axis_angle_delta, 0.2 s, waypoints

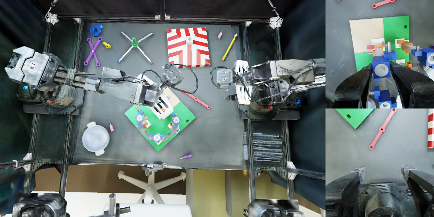R -7 -259 211, 1 33 -95, 100 0 1, 57. L -66 1 268, 17 -22 -96, -75 -66 1, 26. Camera -218 -22 935, 18 1 -98, 3 -100 0

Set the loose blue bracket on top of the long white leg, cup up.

right position: 0.0 0.0 0.0; rotation: -0.25 0.81 -0.54 0.4; gripper: 5.7
left position: 0.0 0.0 -0.6; rotation: -0.95 -0.31 -0.10 0.2; gripper: 0.0
